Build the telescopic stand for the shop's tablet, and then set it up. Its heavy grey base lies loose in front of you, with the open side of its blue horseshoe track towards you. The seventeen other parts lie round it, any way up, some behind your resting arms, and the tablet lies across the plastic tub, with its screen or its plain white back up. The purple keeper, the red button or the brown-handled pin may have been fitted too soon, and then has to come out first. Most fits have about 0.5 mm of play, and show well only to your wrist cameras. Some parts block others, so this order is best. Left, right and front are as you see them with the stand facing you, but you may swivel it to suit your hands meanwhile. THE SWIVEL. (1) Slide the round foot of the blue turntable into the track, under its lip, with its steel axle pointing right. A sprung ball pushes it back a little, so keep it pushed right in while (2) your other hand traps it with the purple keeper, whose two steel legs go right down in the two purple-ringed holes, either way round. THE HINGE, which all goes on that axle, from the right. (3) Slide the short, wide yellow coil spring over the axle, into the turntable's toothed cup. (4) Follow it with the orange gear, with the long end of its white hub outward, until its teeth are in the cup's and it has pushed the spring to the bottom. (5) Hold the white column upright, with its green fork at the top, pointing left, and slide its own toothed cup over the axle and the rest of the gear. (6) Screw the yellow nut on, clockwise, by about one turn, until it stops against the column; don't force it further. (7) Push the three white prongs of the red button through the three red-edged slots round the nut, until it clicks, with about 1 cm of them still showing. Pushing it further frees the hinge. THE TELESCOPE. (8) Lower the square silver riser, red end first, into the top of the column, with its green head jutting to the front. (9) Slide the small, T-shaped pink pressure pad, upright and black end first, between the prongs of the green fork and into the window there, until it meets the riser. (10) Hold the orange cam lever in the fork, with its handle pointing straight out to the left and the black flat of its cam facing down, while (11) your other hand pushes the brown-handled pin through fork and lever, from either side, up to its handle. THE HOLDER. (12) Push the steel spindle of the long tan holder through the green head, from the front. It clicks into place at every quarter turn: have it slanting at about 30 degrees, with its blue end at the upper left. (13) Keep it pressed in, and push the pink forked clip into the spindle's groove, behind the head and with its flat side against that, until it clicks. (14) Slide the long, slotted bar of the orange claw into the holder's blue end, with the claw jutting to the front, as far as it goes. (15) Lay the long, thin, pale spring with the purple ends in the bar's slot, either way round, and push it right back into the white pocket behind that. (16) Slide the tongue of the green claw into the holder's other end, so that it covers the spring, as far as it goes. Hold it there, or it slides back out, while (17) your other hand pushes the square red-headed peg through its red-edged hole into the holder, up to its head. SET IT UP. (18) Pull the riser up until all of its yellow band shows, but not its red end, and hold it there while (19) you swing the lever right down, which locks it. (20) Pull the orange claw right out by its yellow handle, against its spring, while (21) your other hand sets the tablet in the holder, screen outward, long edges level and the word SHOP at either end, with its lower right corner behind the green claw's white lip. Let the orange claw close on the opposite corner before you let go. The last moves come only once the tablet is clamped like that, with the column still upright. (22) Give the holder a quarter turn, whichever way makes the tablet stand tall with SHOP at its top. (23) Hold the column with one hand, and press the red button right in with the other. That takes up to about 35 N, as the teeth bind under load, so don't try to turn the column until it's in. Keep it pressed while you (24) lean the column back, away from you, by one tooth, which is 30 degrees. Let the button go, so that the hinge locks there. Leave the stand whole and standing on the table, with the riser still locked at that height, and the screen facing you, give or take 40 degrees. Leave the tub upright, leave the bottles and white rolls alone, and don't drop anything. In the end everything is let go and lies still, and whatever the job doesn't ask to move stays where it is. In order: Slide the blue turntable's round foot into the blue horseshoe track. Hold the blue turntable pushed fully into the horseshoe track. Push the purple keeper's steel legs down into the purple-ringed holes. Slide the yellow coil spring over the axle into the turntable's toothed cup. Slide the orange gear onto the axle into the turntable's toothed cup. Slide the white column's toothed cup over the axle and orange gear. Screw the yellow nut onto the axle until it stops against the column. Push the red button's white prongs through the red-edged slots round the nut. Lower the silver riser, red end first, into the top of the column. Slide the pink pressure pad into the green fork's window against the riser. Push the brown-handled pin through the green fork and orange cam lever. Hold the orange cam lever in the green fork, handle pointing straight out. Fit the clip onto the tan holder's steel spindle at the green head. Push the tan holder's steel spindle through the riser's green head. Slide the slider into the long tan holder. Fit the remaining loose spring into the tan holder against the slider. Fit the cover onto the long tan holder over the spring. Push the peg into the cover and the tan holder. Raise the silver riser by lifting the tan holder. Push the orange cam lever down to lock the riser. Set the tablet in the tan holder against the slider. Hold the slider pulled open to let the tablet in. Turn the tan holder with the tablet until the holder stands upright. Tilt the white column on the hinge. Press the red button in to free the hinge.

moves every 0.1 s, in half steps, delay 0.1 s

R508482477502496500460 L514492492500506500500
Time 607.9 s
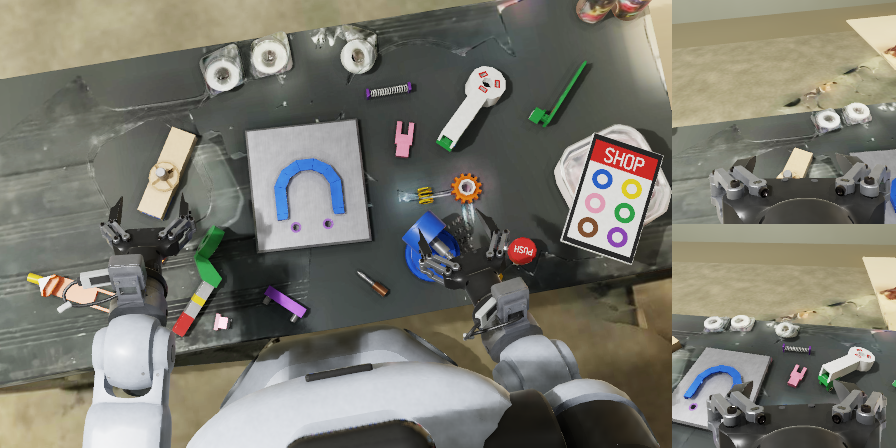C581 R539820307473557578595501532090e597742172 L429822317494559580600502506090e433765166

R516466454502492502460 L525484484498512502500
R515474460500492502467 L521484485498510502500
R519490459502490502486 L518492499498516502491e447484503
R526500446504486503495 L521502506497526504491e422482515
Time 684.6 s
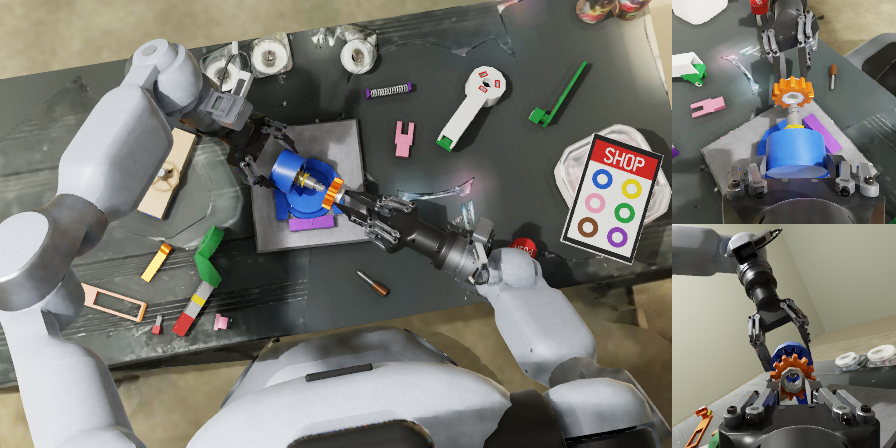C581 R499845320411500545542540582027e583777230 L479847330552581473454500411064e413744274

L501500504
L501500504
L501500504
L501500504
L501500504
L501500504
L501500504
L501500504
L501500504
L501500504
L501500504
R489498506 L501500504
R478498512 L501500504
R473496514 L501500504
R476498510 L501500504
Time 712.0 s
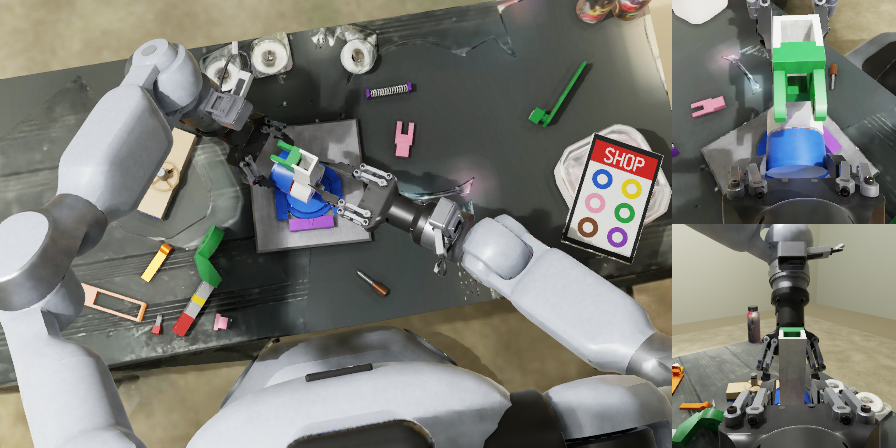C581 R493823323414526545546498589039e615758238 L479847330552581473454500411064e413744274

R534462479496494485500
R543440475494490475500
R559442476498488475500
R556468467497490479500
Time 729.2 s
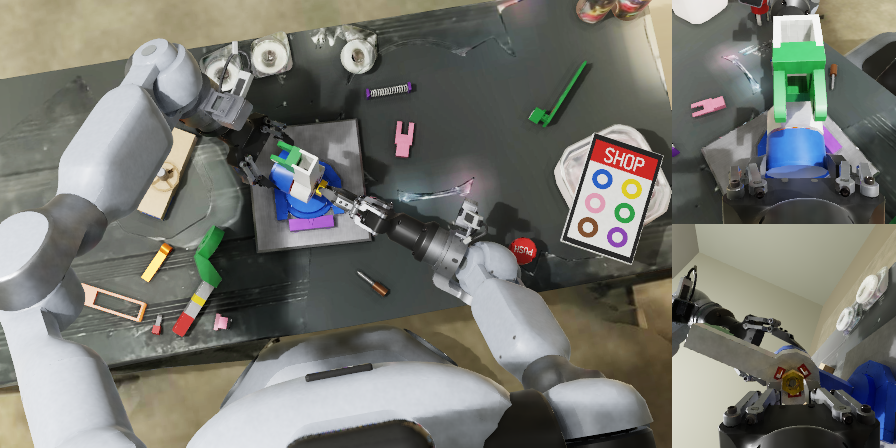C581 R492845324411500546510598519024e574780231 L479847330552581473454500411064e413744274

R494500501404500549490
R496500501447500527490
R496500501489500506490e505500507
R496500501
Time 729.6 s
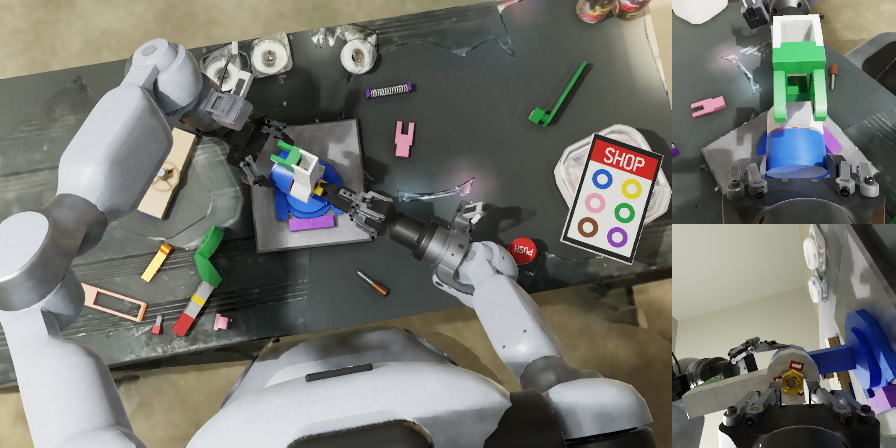C581 R492845324411500546489597478024e574780230 L479847330552581473454500411064e413744274

R496500501
R496500501
R496500501
R496500501
R496500501
R496500501
R496500501
R496500501
R496500501
R496500501
R496500501500498500514
R496500501500498500509
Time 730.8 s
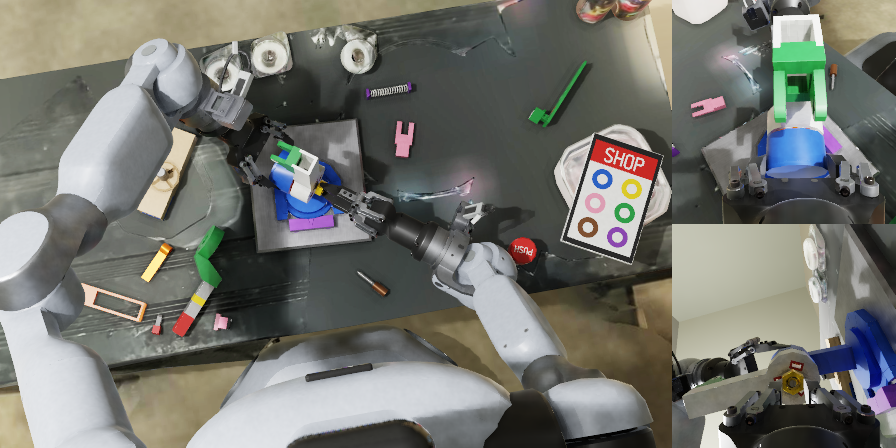C581 R492845324412500547488597478024e575780231 L479847330552581473454500411064e413744274

R496500501500500498507
hold
hold
R505498505
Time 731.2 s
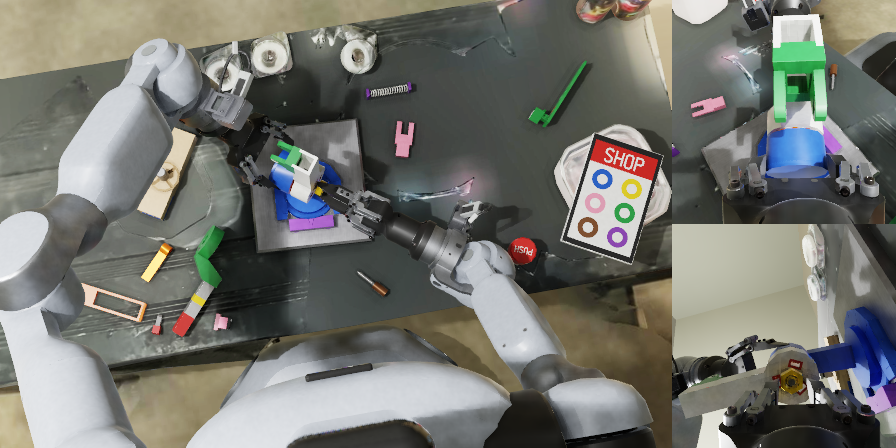C581 R491845324411501546489597478032e575780231 L479847330552581473454500411064e413744274

R506498503542500479500
R504500501584500458500
R503500496596498449500
R501502496596498449500
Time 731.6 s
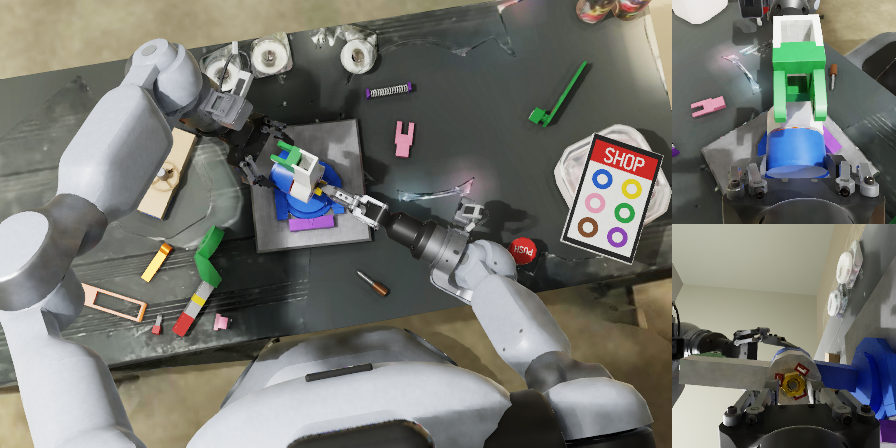C581 R491845325412500547510598518032e577779233 L479847330552581473454500411064e413744274

R502498498598498452500e524492516
R502498498596498451500e526492517
R503504496596498447500
R501500496596500449500
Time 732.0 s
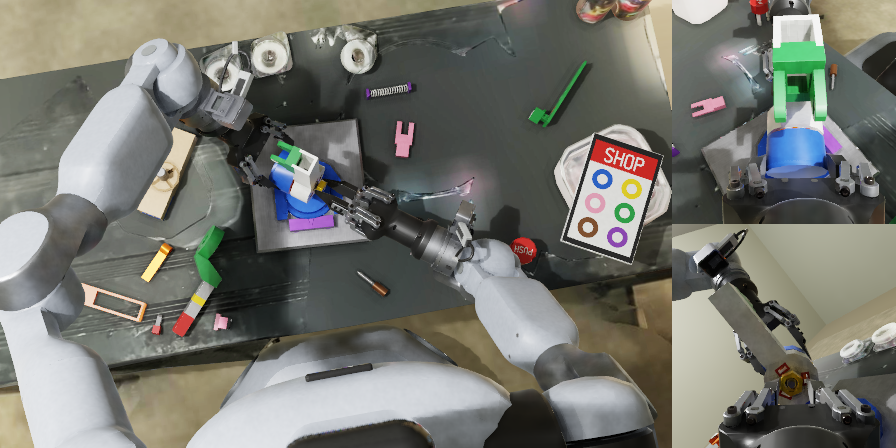C581 R491845324411500546542543580032e580778235 L479847330552581473454500411064e413744274

R500498498555500473490
R500496498513498494490
R502502498500498498493
R502500498500500498495
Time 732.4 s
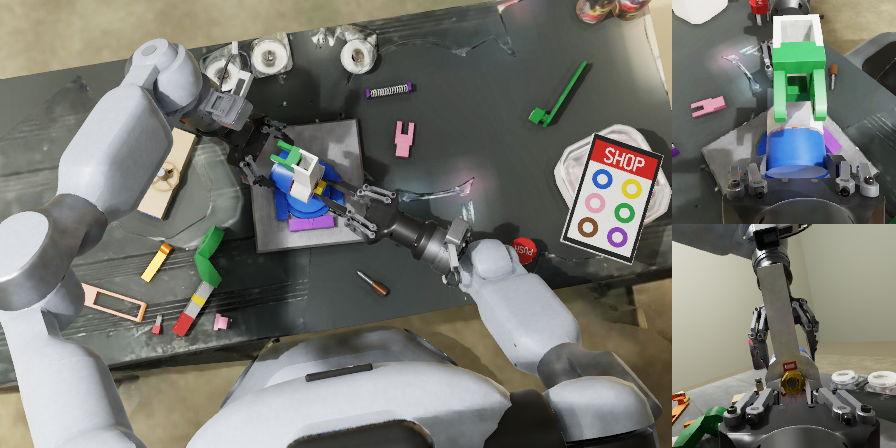C581 R491845324411500546546518587027e582778236 L479847330552581473454500411064e413744274

R502500500500500500495
R502500500500500500495
R502502500458500521505
R500502500418500543500
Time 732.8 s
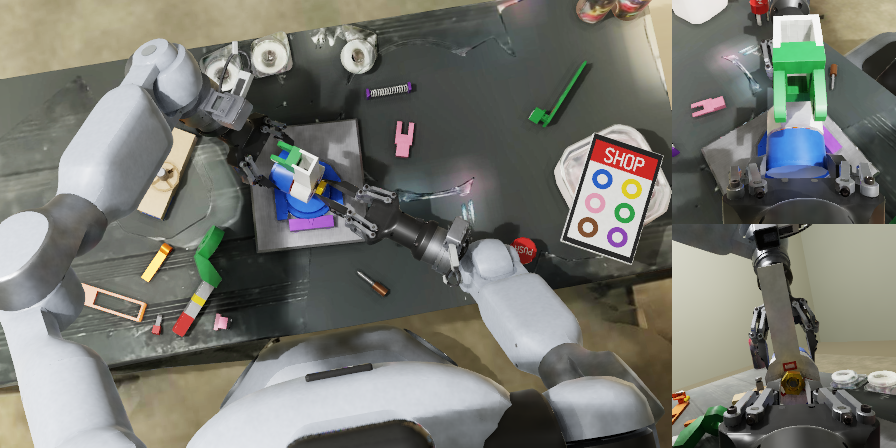C581 R491845324411500546544531584027e582778235 L479847330552581473454500411064e413744274

R500500500404500551500
R500502500402500550500
R500500500404500551500
R500500500404500551500
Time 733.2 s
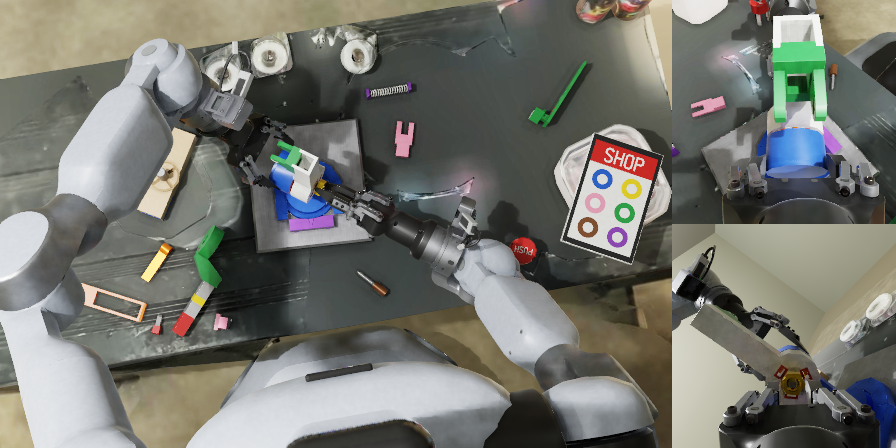C581 R491845325411500546520591537027e580778235 L479847330552581473454500411064e413744274

R500500500404500551500
R500500500404500551500
R500500500444500529514
R500500498486500508505e509498506
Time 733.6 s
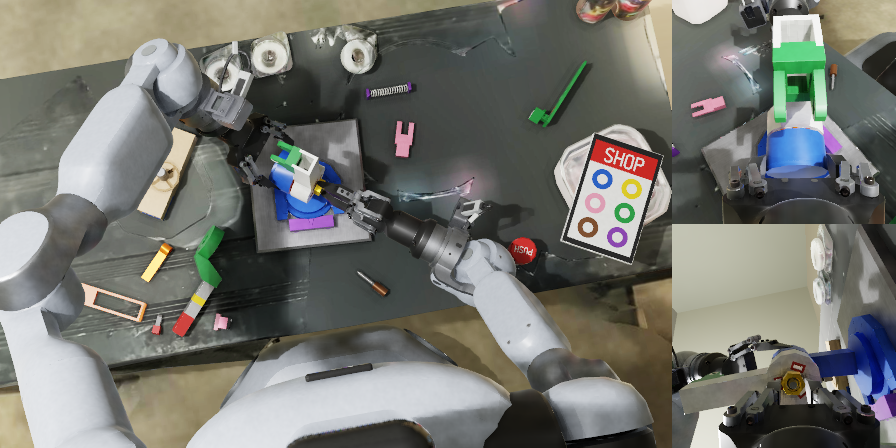C581 R491845325411500546489597478029e578779234 L479847330552581473454500411064e413744274

Re513496508
hold
hold
R504500503
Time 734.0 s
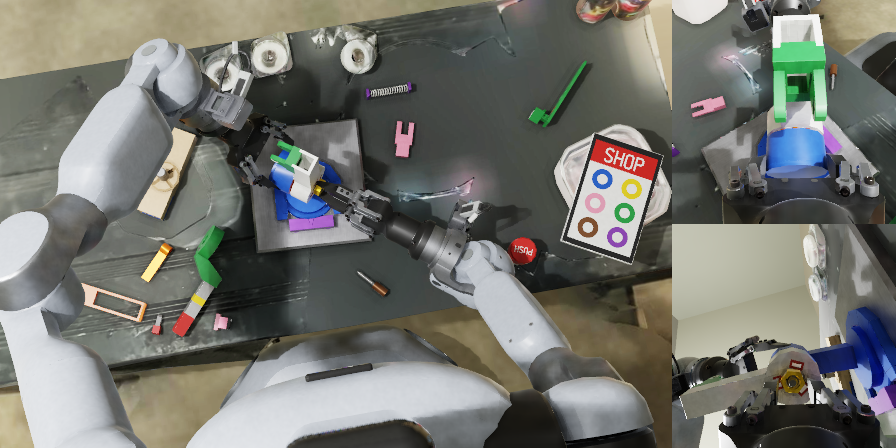C581 R491845324411500546488597478033e578779234 L479847330552581473454500411064e413744274

hold
R502500500542500479500
R502502500585500456500
R501500496596498449500
R498498498596500449500
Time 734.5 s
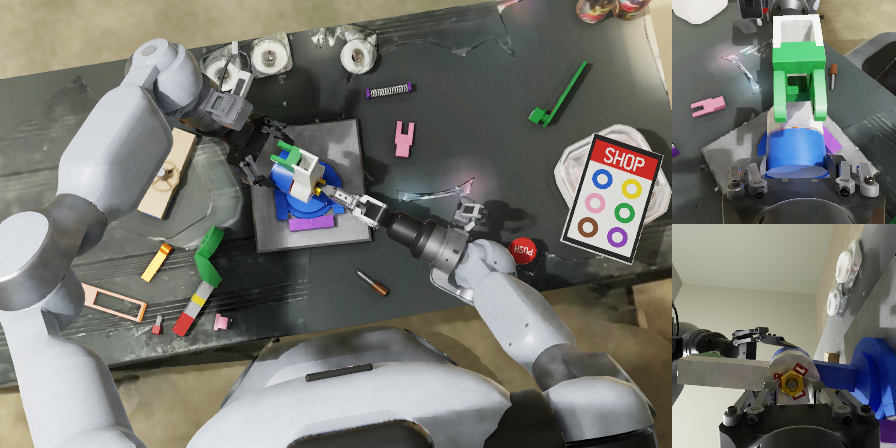C581 R491845325411500546510598518033e580778235 L479847330552581473454500411064e413744274

R498498498596500451500
R498498498596498451500
R500500500596500449500e518494513
R502498500596500449500
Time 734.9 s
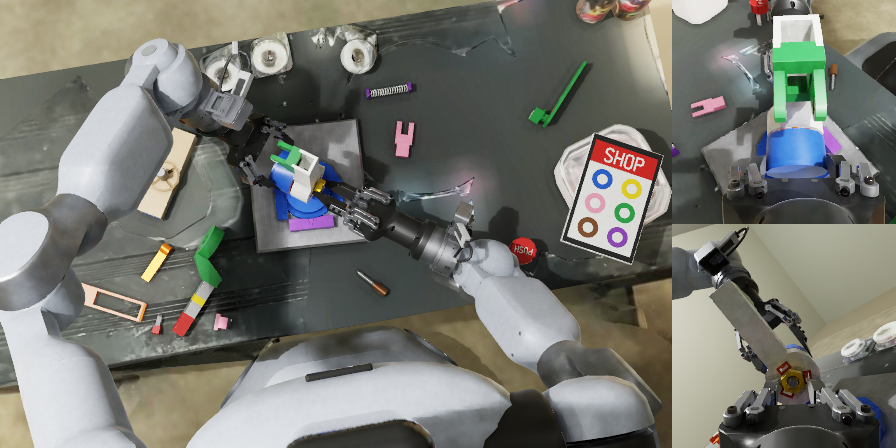C581 R491845325412500547543543579033e582777237 L479847330552581473454500411064e413744274

R497496495555498473488
R498494500513498494488
R498500502500500500491
R498500500500500500495
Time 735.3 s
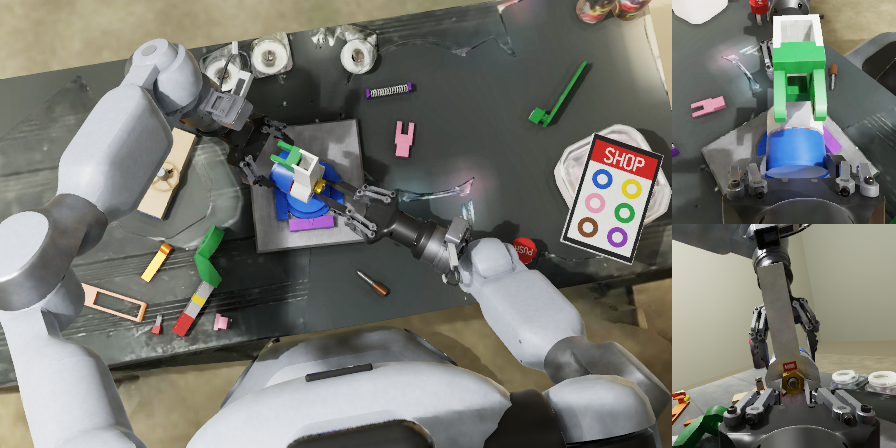C581 R491845324411500546545518587025e584777238 L479847330552581473454500411064e413744274

R498500500500500500495
R498500500500500500495
R498500502458500521505
R498500502416500542500
R498500502404500551500
R498500502404502551500
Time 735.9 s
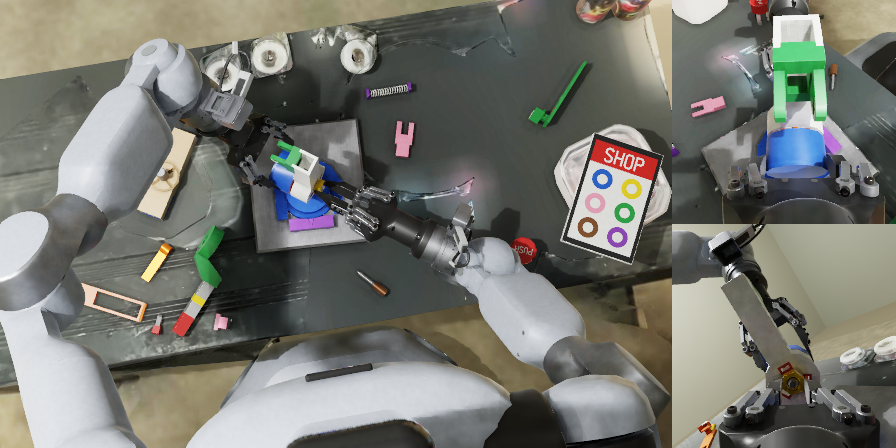C581 R491845324411500546534566567025e584777238 L479847330552581473454500411064e413744274

R496500501402502550500
R496500501402500550500
R498500502404500551500
R496500501404500551500
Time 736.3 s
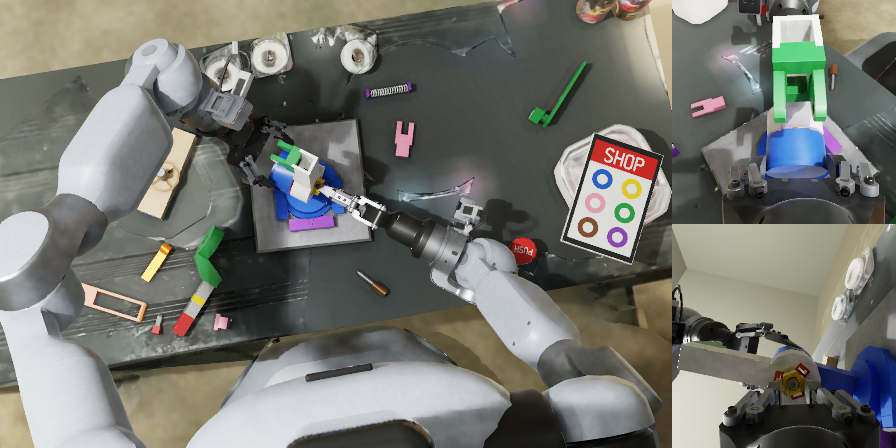C581 R491845325411501546506599511025e582778237 L479847330552581473454500411064e413744274

R498500500446502529514
R498500500487502506507
hold
Re505498505
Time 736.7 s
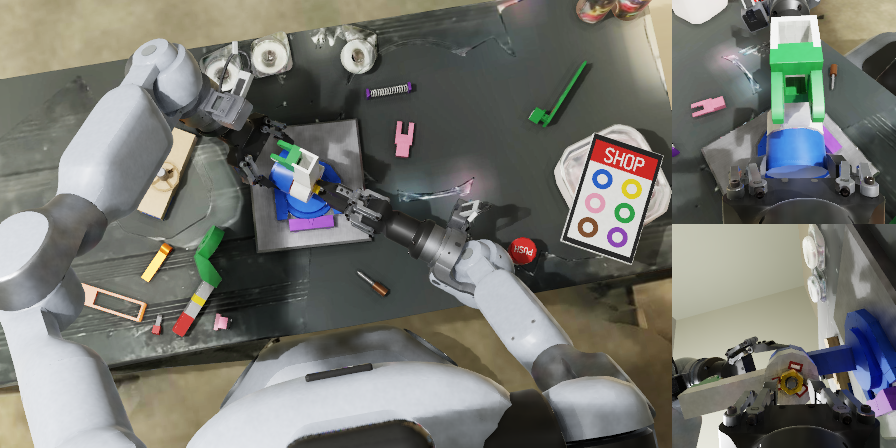C581 R490845325411501546489597478033e580778235 L479847330552581473454500411064e413744274

Re505498507
hold
R500498500542498479500
R500498502584500458500
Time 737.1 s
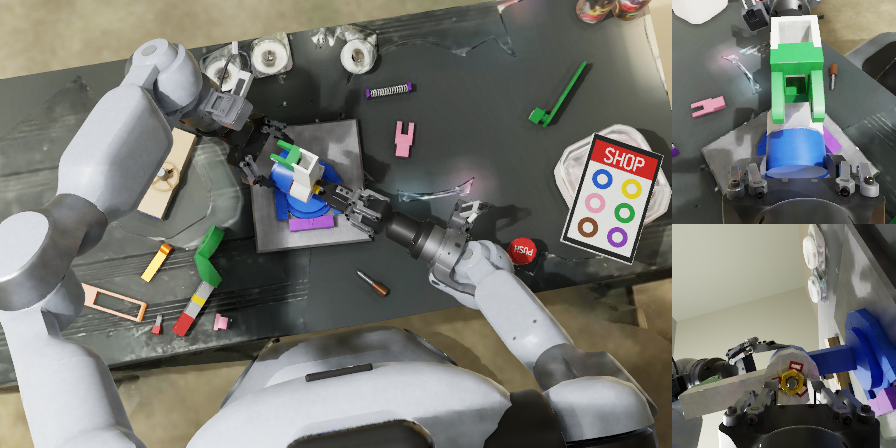C581 R490845325411501546492598484033e581778236 L479847330552581473454500411064e413744274

R500500500598498450500
R499502496594498451500
R498498498596500451500
R498498498596500449500
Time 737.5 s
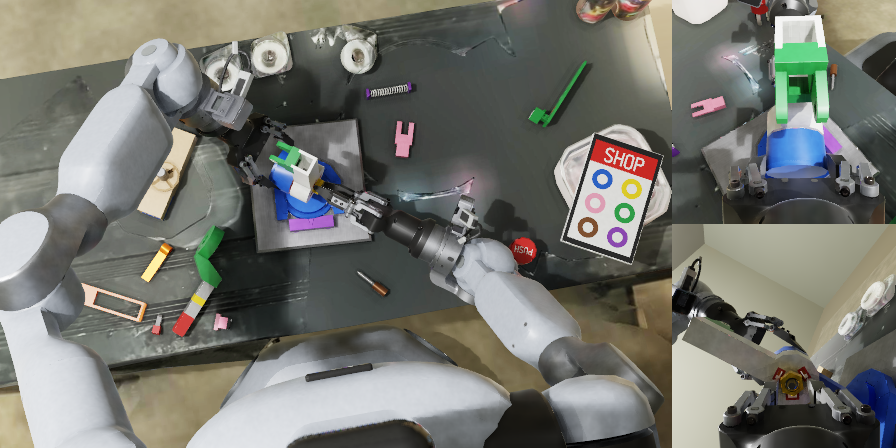C581 R491845325412500547530576558033e583777239 L479847330552581473454500411064e413744274

R498498498596498449500
R498496500596498451500
R498498500555500473500
R498498498513500494500
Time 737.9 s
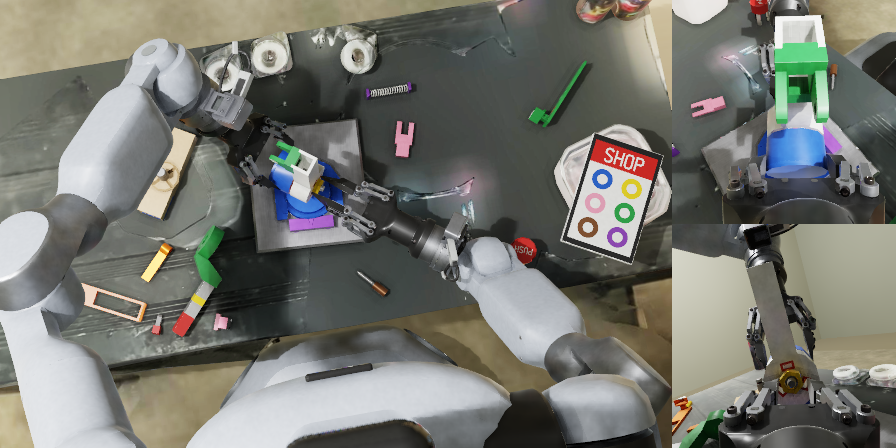C581 R490845325411500546545521587033e585776240 L479847330552581473454500411064e413744274

hold
hold
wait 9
R500500500500500500491
R500500500500500500491
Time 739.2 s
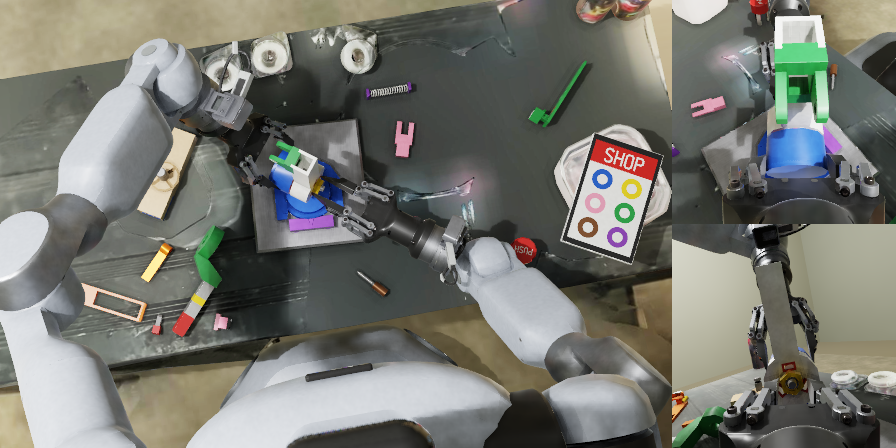C581 R490845325411500546546518587031e585776240 L479847330552581473454500411064e413744274

R500500500500500500493
hold
hold
hold
R500500500457500523507
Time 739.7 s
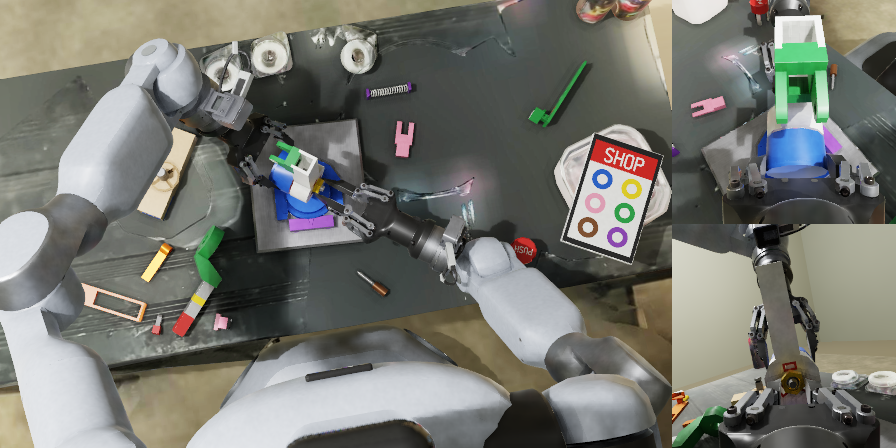C581 R490845325411500546546518587027e585776240 L479847330552581473454500411064e413744274

R500500502415500544500
R500500502404500551500
R500500502404500551500
R500500502402500552500
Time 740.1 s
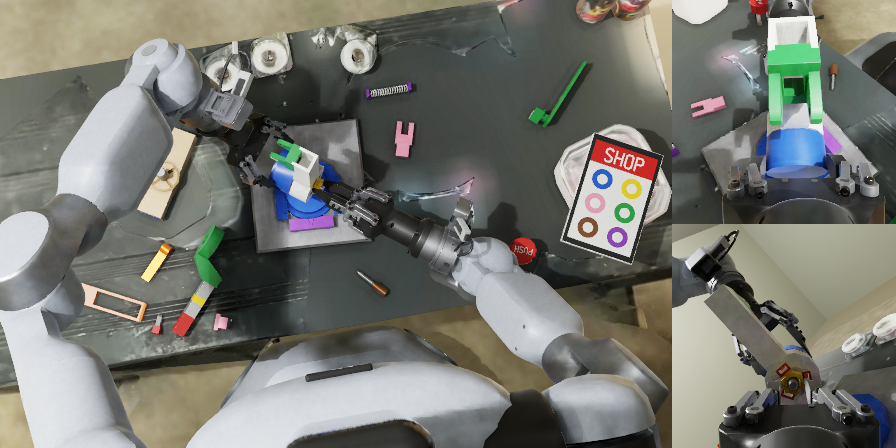C581 R490845325411500546531574559027e584777239 L479847330552581473454500411064e413744274

R500500500402500550500
R500500500402502550500
R500500500402502550500
R500500500446500529514
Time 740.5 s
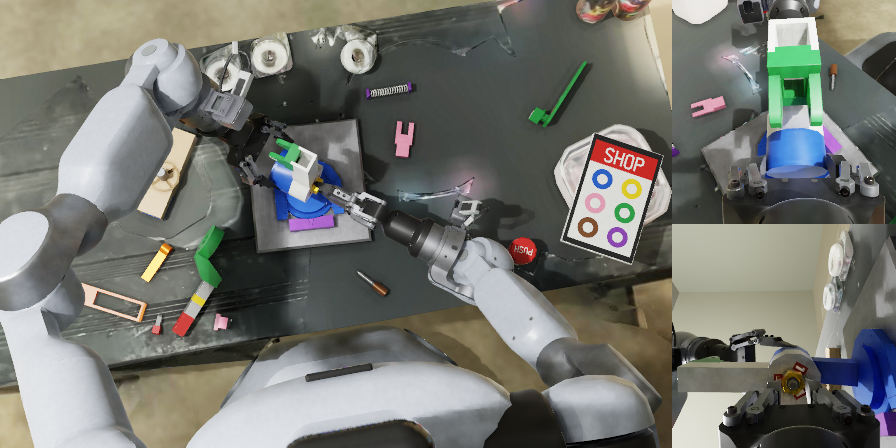C581 R490845325411500546491598482027e582778238 L479847330552581473454500411064e413744274

R500500502489500506506e501500504
hold
hold
hold
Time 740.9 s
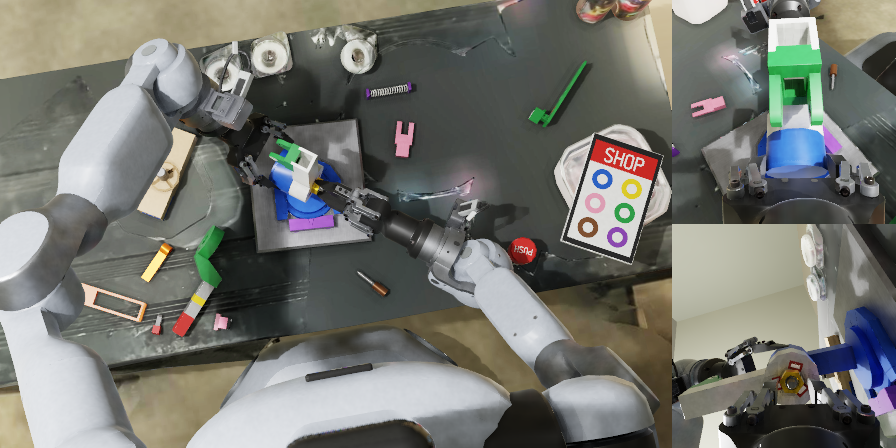C581 R490845325411500546488596476034e581778237 L479847330552581473454500411064e413744274

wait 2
R511498498
R517498495
R520502489
R518504489e529488511
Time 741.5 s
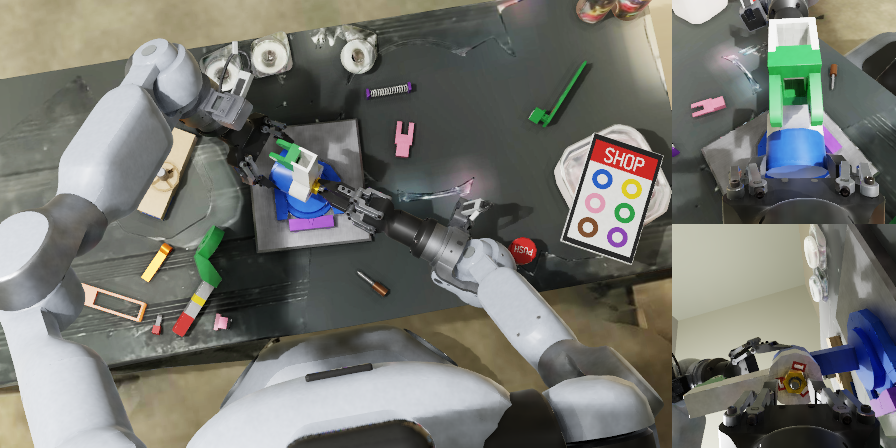C581 R491845325411500546488597477034e583777237 L479847330552581473454500411064e413744274

R516502491e532488516
R513504486
R510502488
R512502492
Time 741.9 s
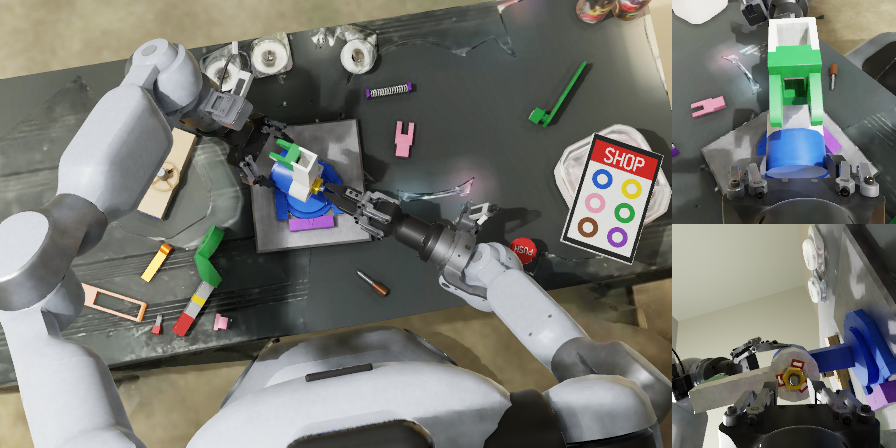C581 R494845323411500546488597477034e587776239 L479847330552581473454500411064e413744274

R507504493e513494508
R503504496e510494510
R501504496
R502502498
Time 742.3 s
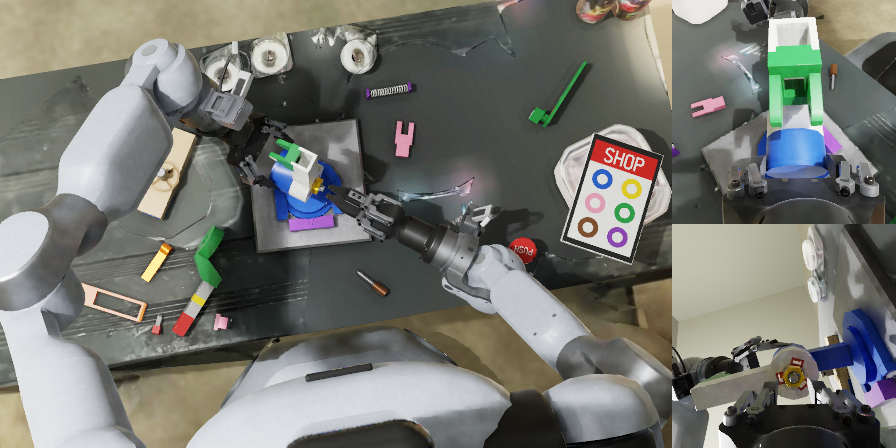C581 R495845323411500546488597477034e589775239 L479847330552581473454500411064e413744274

R502504498
R503504496
R503504496
R502504498
R502504498
R503504496
R503504496
R503504496
R502504498
R531504487495500495528
R557504475492500488528
R548502480495500491520
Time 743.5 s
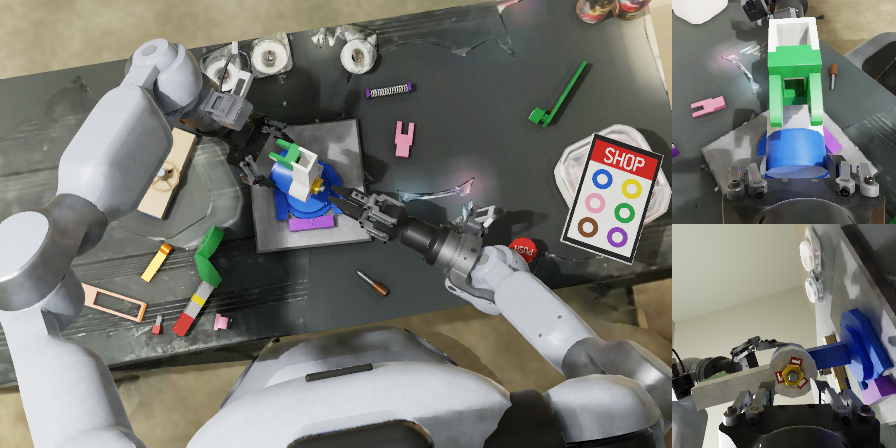C581 R499845321411503546491596475048e592773238 L479847330552581473454500411064e413744274

R539498484493500485506e565462485
R547498484486500473500e588444483
R565498475483498467500
R557492473483498467500
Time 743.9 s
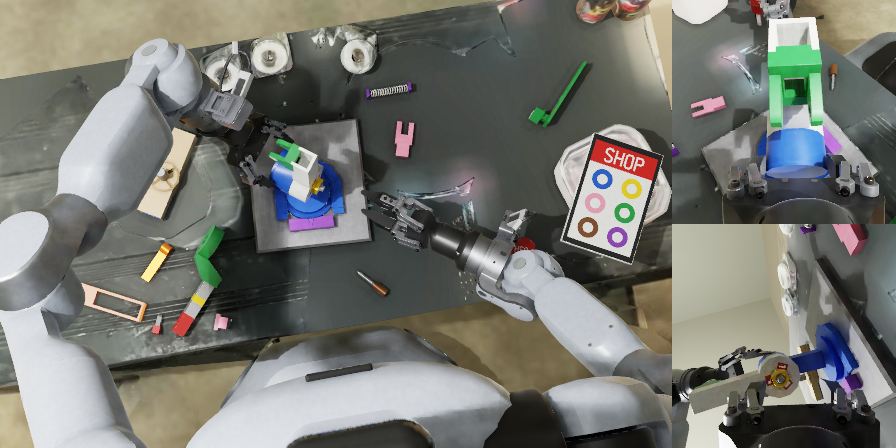C581 R510847318414522545506594467061e607764234 L479847330552581473454500411064e413744274

R561490478483500467500
R562492480483500467500
R560492480483498467500e563426509
R562492480483498467500e556426516
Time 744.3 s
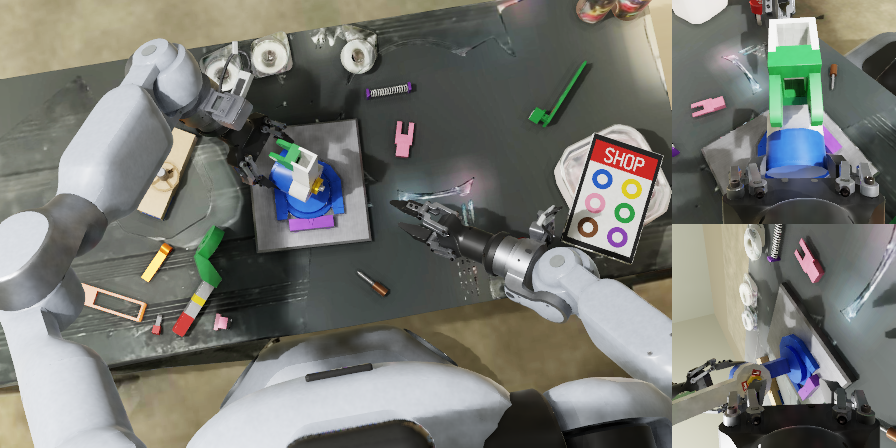C581 R524848314423549541529584455061e621751230 L479847330552581473454500411064e413744274

R563496478481498466500
R561498476481498466500
R564494483483498467500
R564494483483500467500
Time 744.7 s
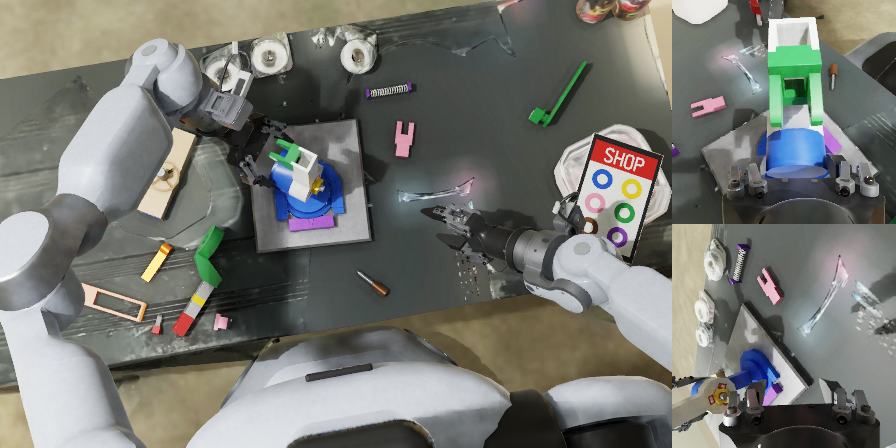C581 R540849309441574530551564443061e631736234 L479847330552581473454500411064e413744274

R562496482483500467500
R562498484483498467500
R563498486484498465500
R565498489484500465500
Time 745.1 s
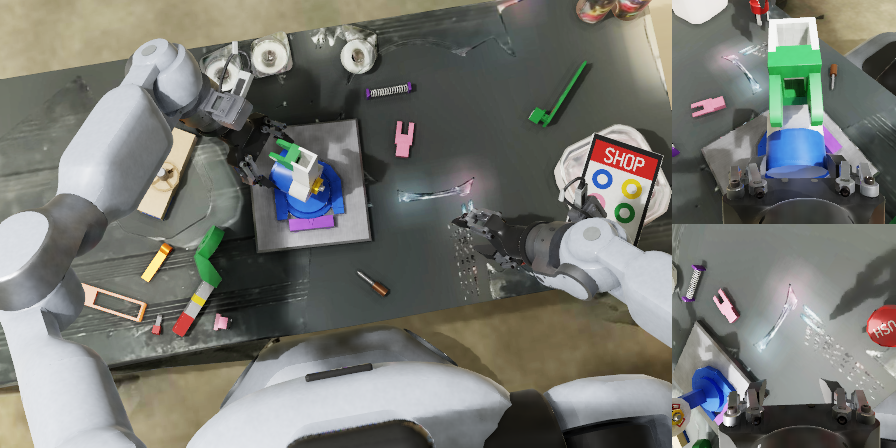C581 R554849305462591519565541436061e635730238 L479847330552581473454500411064e413744274

R561498486483500467500
R562500484483500467500
R536500494491500482500
R529502495493500485500
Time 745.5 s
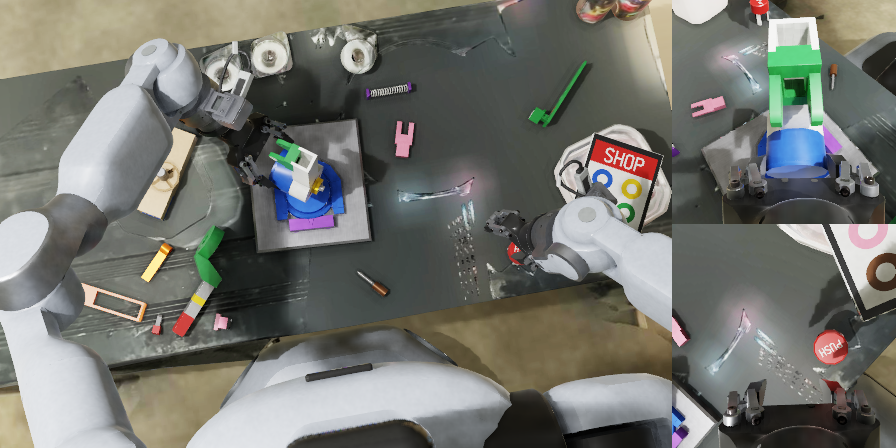C581 R565849302482598509571520433061e635729241 L479847330552581473454500411064e413744274

R539506488489500480500
R536506494491500480500
R521504497494500489500
R513510498497500493500
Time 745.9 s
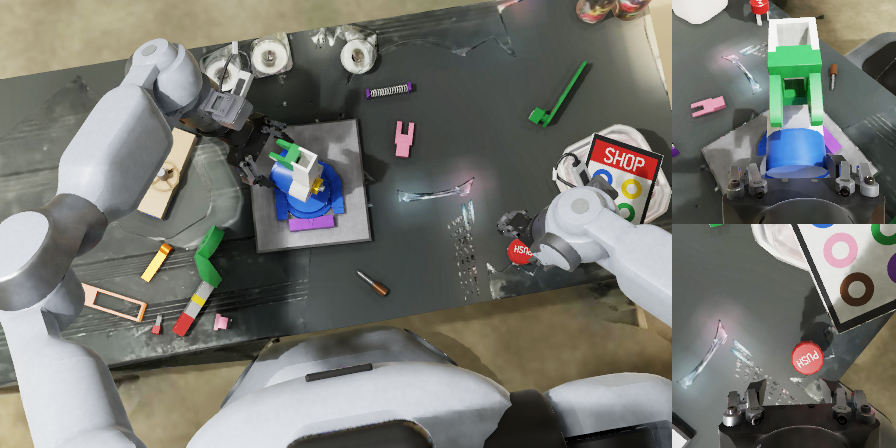C581 R571850300494600503573507432061e634730242 L479847330552581473454500411064e413744274

R513516498497500495500
R513518494497500495500
R513514498
R511514498499500496500
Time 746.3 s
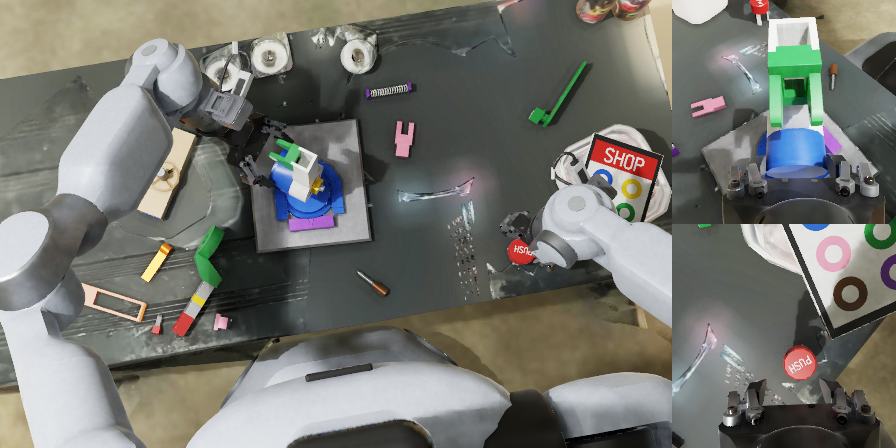C581 R574853299497600501573503432061e633733243 L479847330552581473454500411064e413744274

R511514498497500495500
R509514497
R508510499498500498500
R504506499
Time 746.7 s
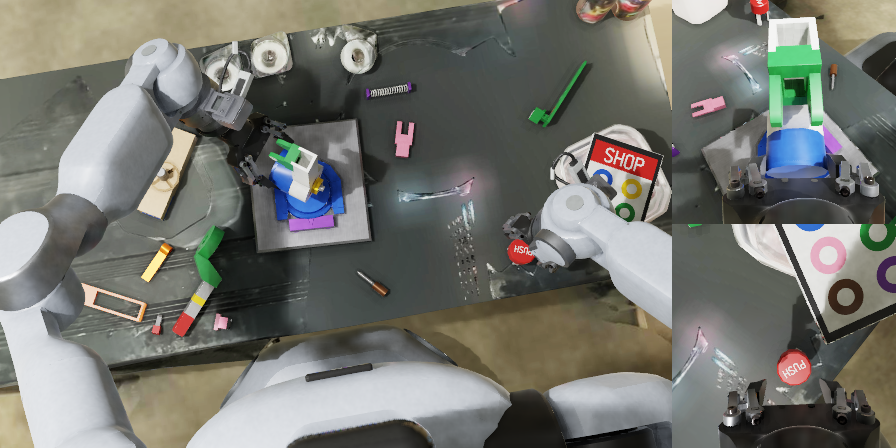C581 R576855299499600500573500432061e632734243 L479847330552581473454500411064e413744274

hold
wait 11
R504520503
R505534505
R506536503
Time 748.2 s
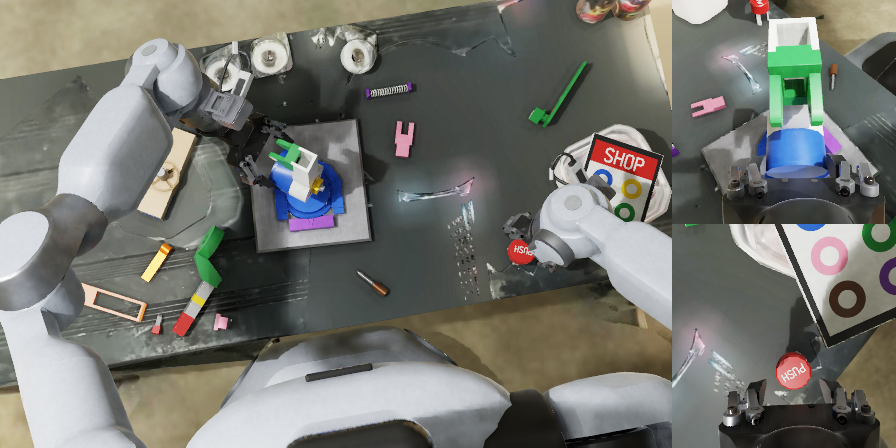C581 R576858299500600500574500432061e631736243 L479847330552581473454500411064e413744274

R504530503
R502526502
R502520500
R502512502
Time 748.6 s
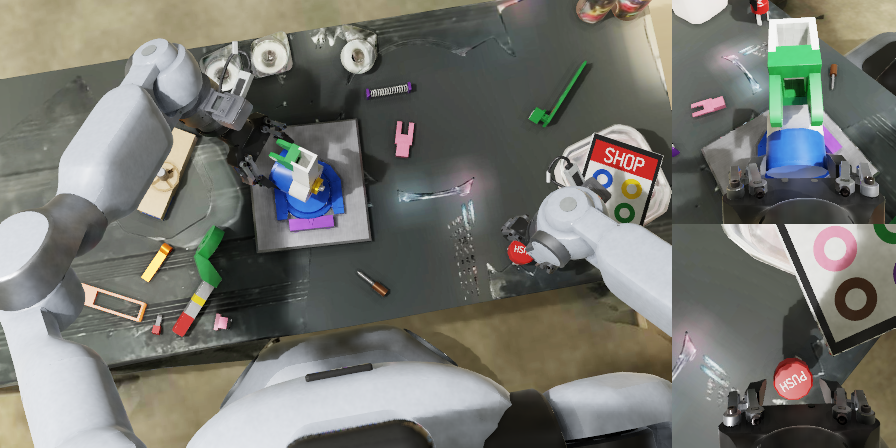C581 R577863300500600499573500432061e629739243 L479847330552581473454500411064e413744274

R500512500
R498514502
R500516500
R500514500
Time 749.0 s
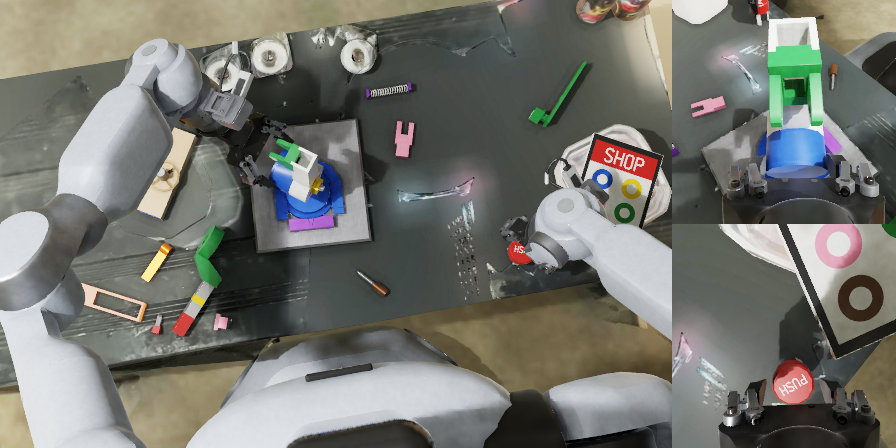C581 R577866300500600499573500432061e628741243 L479847330552581473454500411064e413744274

R500510500
R500504500500500500460
R500500502500500500460
R500500502500500500460
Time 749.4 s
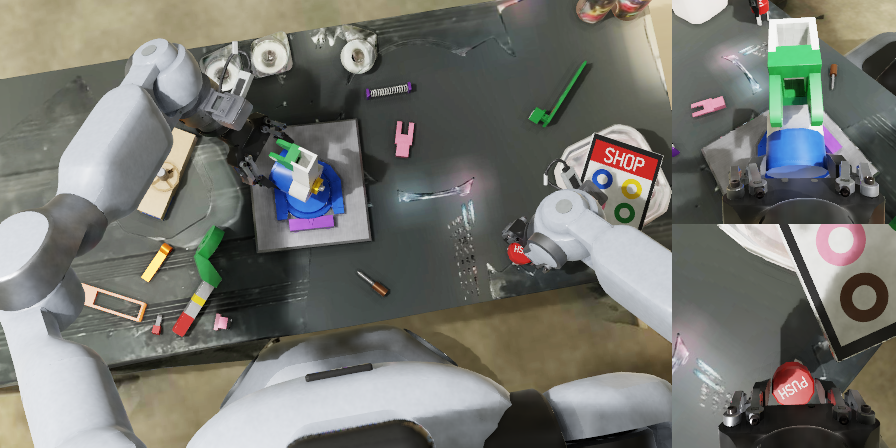C581 R577868300500600499573500432048e627742243 L479847330552581473454500411064e413744274

R500500500500500500460
R500500500500500500460
R500500500500500500460
hold
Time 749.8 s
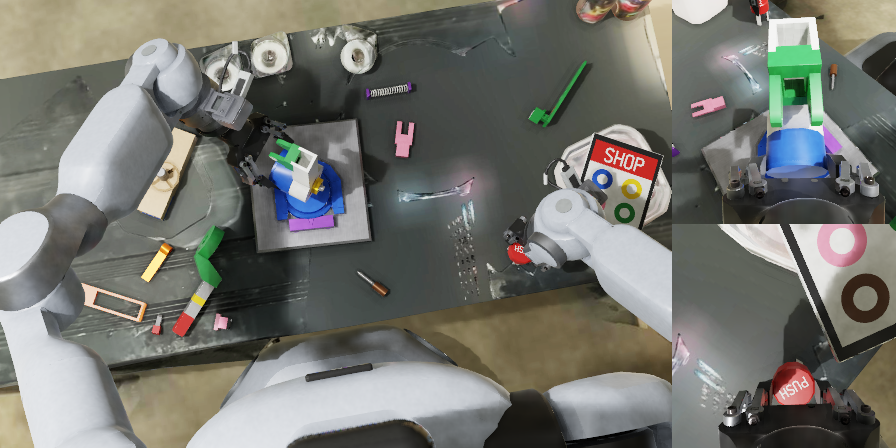C581 R577868300500600499573500432044e628741243 L479847330552581473454500411064e413744274

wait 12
R491472503505500505490
R485444504511500508490
R470440509517498517490
R451452512524496524490
R448460507526496527490
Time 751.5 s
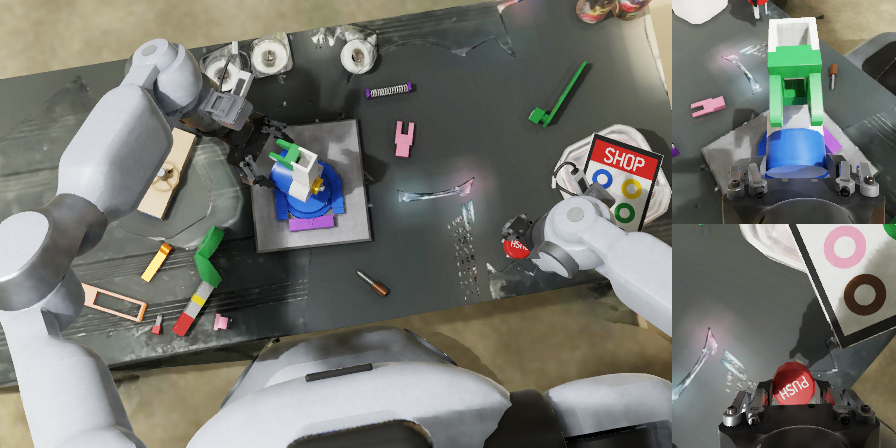C581 R572859302491599509573513433044e632734241 L479847330552581473454500411064e413744274

R446462507526496527490
R446464509526496529490
R446466509526496529490
R448470509524494526490
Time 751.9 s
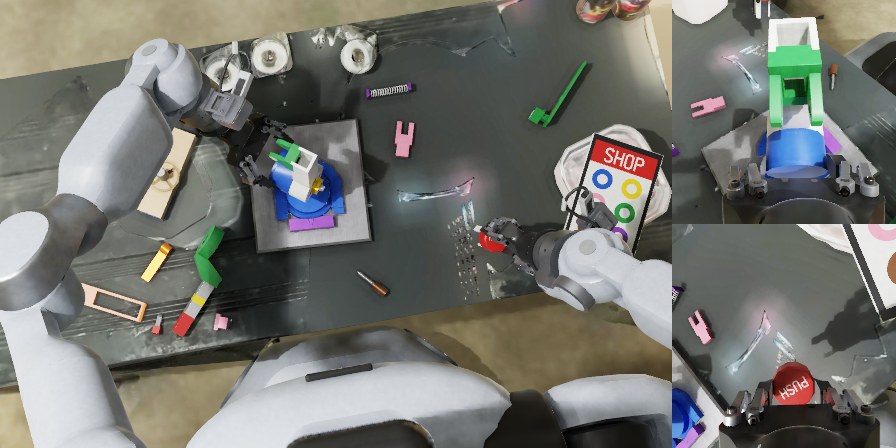C581 R559850305467590530568544442044e636726236 L479847330552581473454500411064e413744274

R444472509524494526490
R443474513526494529490
R443480511524494528490
R443486511521494530490
